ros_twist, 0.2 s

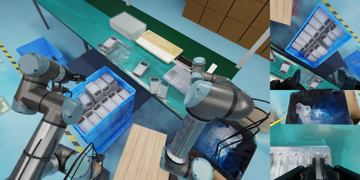R 548 -441 53, -24 -25 -94, -73 68 1, 14. L 373 356 420, 48 -2 -88, 2 100 -1, 88. Camera -82 48 1039, 55 0 -84, 3 -100 3

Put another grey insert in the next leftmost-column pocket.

right_twist: {linear: {x: -0.001, y: -0.003, z: 0.031}, angular: {x: 0.00, y: 0.00, z: 0.00}}
right_gripper: {position: 0.012}
left_twist: {linear: {x: 0.000, y: 0.000, z: 0.000}, angular: {x: 0.00, y: 0.00, z: 0.00}}
left_gripper: {position: 0.088}
